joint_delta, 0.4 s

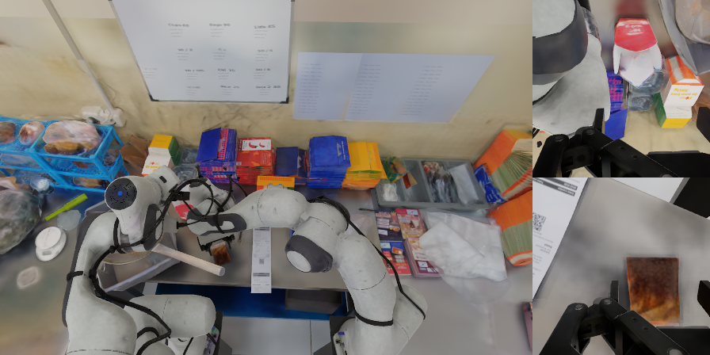R joints 44 43 15 -87 3 109 31, 296 236 59, -38 -17 -91, -41 91 0, 76. L joints 2 -64 7 -161 6 127 4, 352 364 398, 51 3 -86, -1 100 3, 88. Camera -141 23 1230, 57 3 -82, 4 -100 -1

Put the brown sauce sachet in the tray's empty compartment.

R505522498496498528500501
